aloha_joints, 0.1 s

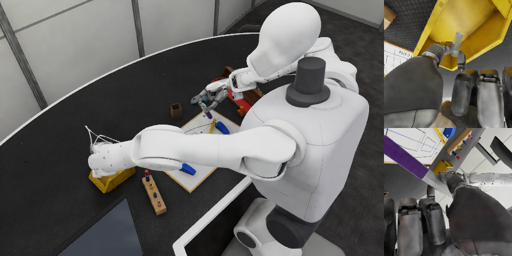R joints 79 -55 -5 104 -67 -6 -11, 440 -45 177, -7 69 -72, -100 -2 8, 18, tips -49 -83 194, -48 -110 195, -28 -79 95, -8 -80 88, 11 -87 81. L joints 103 -41 -65 50 -68 -22 20, 567 396 82, 8 -1 -100, 99 -14 8, 11, tips -44 89 186, -45 110 188, -26 85 90, -5 87 85, 13 92 75. Camera -201 729 1111, 47 -50 -73, -73 -68 0
[1.804, -0.719, -1.143, 0.878, -1.190, -0.390, 0.349, 0.11, -0.044, 0.089, 0.186, -0.045, 0.110, 0.188, -0.026, 0.085, 0.090, -0.005, 0.087, 0.085, 0.013, 0.092, 0.075, 1.377, -0.954, -0.095, 1.815, -1.162, -0.112, -0.195, 0.19, -0.049, -0.083, 0.194, -0.048, -0.110, 0.195, -0.028, -0.079, 0.095, -0.008, -0.080, 0.088, 0.011, -0.087, 0.081]

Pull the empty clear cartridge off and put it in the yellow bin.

[1.739, -0.696, -1.122, 0.817, -1.169, -0.402, 0.373, 0.00, -0.044, 0.089, 0.186, -0.045, 0.110, 0.188, -0.026, 0.085, 0.090, -0.005, 0.087, 0.085, 0.013, 0.092, 0.075, 1.377, -0.954, -0.095, 1.815, -1.162, -0.112, -0.195, 0.00, -0.050, -0.083, 0.194, -0.048, -0.110, 0.195, -0.028, -0.079, 0.095, -0.008, -0.080, 0.088, 0.011, -0.087, 0.081]
